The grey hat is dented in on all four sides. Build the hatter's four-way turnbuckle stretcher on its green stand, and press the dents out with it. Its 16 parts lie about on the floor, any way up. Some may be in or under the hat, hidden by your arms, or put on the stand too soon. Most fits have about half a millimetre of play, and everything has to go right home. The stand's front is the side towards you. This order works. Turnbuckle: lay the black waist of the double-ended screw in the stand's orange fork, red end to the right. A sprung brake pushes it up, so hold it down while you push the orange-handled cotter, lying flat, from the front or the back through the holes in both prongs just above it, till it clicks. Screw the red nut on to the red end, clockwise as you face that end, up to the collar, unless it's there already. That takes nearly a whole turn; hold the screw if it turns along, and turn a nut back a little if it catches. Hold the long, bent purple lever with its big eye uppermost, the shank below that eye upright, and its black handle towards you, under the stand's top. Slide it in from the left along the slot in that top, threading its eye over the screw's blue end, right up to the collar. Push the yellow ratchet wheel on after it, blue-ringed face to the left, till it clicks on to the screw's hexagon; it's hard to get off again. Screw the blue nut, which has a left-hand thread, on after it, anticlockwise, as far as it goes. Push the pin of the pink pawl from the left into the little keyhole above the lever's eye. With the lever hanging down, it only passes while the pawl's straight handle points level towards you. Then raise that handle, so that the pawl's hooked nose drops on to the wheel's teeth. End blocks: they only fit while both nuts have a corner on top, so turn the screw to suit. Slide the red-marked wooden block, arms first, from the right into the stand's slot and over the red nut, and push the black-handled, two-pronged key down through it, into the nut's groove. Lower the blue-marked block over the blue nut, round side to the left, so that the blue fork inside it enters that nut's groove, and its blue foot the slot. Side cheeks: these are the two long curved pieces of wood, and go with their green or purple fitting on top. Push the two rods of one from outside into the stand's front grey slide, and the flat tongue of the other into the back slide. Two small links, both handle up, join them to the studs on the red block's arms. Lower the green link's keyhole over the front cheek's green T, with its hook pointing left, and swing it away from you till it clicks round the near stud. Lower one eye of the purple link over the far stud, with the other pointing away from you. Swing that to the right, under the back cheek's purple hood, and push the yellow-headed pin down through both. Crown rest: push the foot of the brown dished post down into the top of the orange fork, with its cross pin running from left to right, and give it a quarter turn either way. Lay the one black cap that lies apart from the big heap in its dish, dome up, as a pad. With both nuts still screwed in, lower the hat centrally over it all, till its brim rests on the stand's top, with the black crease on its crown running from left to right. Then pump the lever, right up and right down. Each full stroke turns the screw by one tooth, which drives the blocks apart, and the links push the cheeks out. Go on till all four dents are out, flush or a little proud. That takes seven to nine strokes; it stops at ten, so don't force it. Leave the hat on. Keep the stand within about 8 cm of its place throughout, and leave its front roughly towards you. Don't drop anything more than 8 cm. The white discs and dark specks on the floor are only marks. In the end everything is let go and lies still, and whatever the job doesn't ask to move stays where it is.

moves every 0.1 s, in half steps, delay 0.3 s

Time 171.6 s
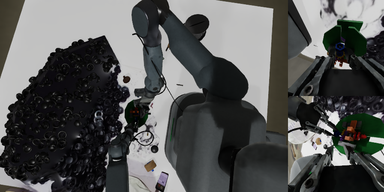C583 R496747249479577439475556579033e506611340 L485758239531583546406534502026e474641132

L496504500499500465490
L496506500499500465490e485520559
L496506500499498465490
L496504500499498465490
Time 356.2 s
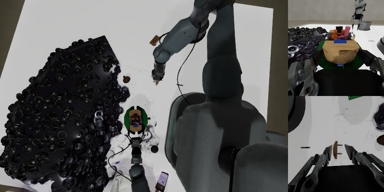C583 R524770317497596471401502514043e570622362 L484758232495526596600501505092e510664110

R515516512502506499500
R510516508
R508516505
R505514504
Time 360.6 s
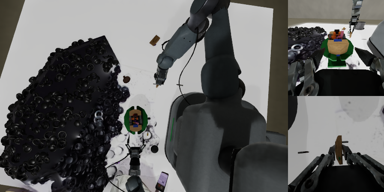C583 R528778312495597475402500519022e567628361 L485749216502530595600499498092e515653100

R489482453497494502490 L489454460496510500500e520468480
R490482454 L492456460496510500500e522472482
R491482452500496500490 L494450457494512499500
R491482452 L492458458493510500500
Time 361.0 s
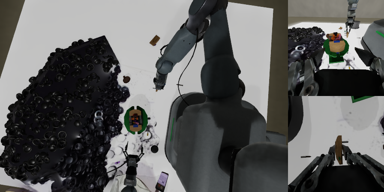C583 R526775303496597475401500516022e566629361 L484740206510534594600498491092e517643095

R490480447497494499490 L493464478488518500500
R490478440497494499490 L505470485483528499500
R487474430498492501490e491528494 L497476499481530500500
R489474431498492501490e490530492 L498488508478528499500
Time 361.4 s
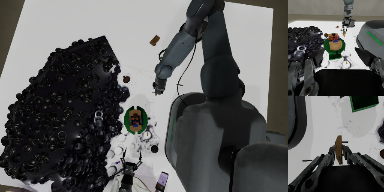C583 R525772294496597475401500514022e564631361 L484732197519539590598495482092e519637092

R491476430497494499490 L499490513479528501500
R491476430497494499490 L494488506478526502500
R488474432498494501490 L490490506475524502500
R489474434498494501490 L489490509474524500500
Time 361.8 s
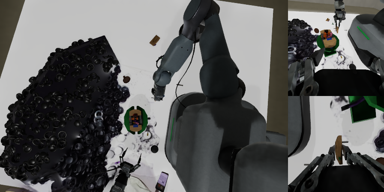C583 R523768282498597475400500509022e561636359 L485729196537552577592489463092e514637094

R489474431498492501490 L493508530479520501500
R489474431498492501490 L497526547482514502500
R489474431498492501490 L504536552486510500500
R490476435498494501490 L500536552488508500500
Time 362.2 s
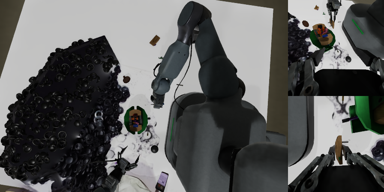C583 R522764269499597475400500505022e555642357 L484729197549565558585481450092e506640099

R489476441503494501490e280420445 L500540552488508500500
R487476454508490502490e300426428 L500540552489506502500
R484478460508488505490e360448428 L500540552489504502500
R492480450501490502490 L500538549490504499500
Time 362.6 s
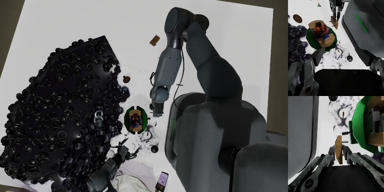C583 R520760254500596471400501503022e537642352 L484736208553570547581475446092e496646109

R497486466500494500490 L499522532494504499500
R492488472500496500490e452480462 L498520523494502502500
R488488470e450478458 L496524524492502503500e473498532
R482488471 L500520531496504500500e470498535
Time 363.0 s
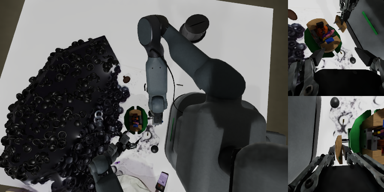C583 R518756245501597474400500497022e510634340 L485742218554573541579472445092e489651118

R487492480501498502490 L497516518
R484496489e466474469 L497514514496500500500
R482498495e462462467 L499512513
R478500502 L499510513496502500500
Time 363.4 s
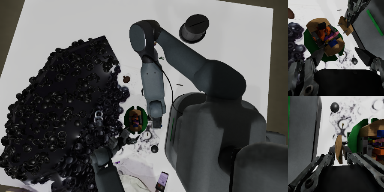C583 R516754239501597474400500495022e501631333 L485747224555575537578470444092e484652125

R484500501 L496510509
R488498500e476466473 L498508511
R487496499e468458464 L498510508e487490513
R481498503 L498510508498500501500e485490514
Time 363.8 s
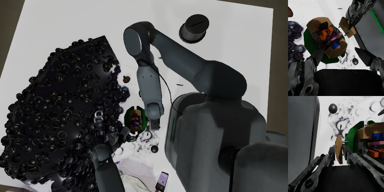C583 R513754237501597474400499495022e496626327 L485749227555576535577469445092e482653129

R489500505 L498504504
R497500502e492488491 L498502501
Re494490490
hold
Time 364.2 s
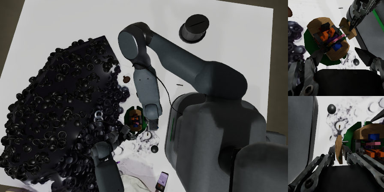C583 R511753237501597474400499495022e492621323 L485750228555576534577469445092e480653131

hold
hold
hold
hold
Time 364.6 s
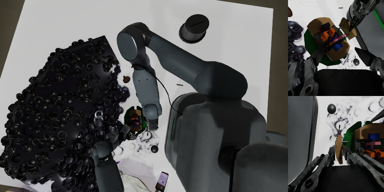C583 R511753237501597474400499495022e491620322 L485750229555576534577469445092e480653131

hold
R493498500499500506490
R488496500499500510490
R494496499500500507490e483480473
R496498498e475470461
R488498500
R488500503
R488502500e489482479
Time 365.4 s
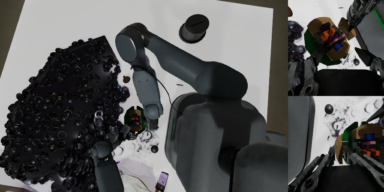C583 R509753237496596474400495495022e490618320 L485750228555576534577469445092e480653131

R494500499e489484479
R497500502
hold
hold
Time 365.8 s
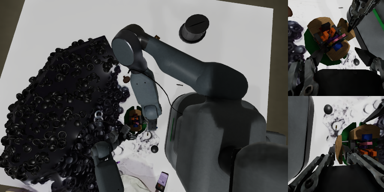C583 R507753237496596474400495495022e487615316 L485750228555576534577469445092e480653131

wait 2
R498500501
R499500503501498502490
R495500503
R491500501e492488484
R490500499e492486484
R487500501
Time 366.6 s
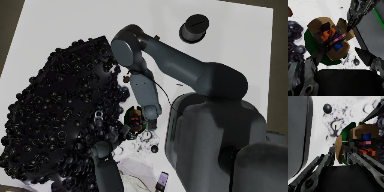C583 R506753237495596474400494494022e486614314 L485750228555576534577469445092e480653131

R492500503
R496500500
hold
hold
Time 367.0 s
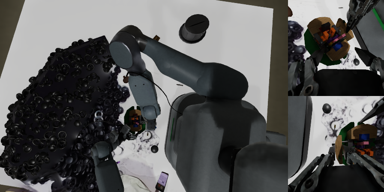C583 R505753237495597474400494494022e486612312 L485750228555576534577469445092e480653131

R493500500
R487500499
R482500497
R478500499
R480500498
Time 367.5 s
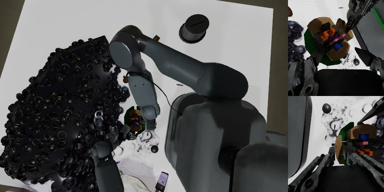C583 R504753237496597474400494494022e486612312 L485750228555576534577469445092e480653131

R481500500
R487500499
R486500500
R486500500
